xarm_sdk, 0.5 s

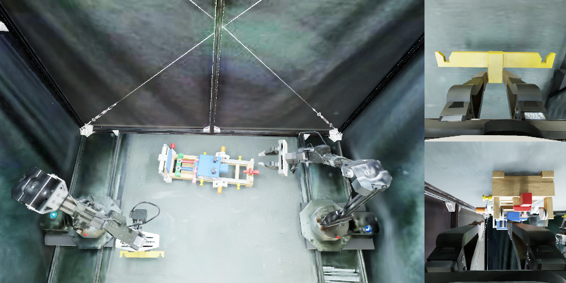R 261 -211 93, 9 86 -50, -100 10 0, 31. L -96 262 52, 0 0 -100, -2 100 0, 22. Camera -215 28 1236, 44 -2 -90, 1 -100 3
right.set_servo_cartesian([260.9, -211.4, 92.9, -179.9, 59.8, -95.6])
right.set_gripper_position(434)
left.set_servo_cartesian([-96.4, 261.5, 51.5, 179.9, 0.2, -178.9])
left.set_gripper_position(300)

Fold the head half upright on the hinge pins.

right.set_servo_cartesian([254.9, -208.1, 90.3, -180.6, 60.0, -95.4])
right.set_gripper_position(438)
left.set_servo_cartesian([-96.3, 261.7, 51.3, 179.8, 0.2, -178.9])
left.set_gripper_position(122)
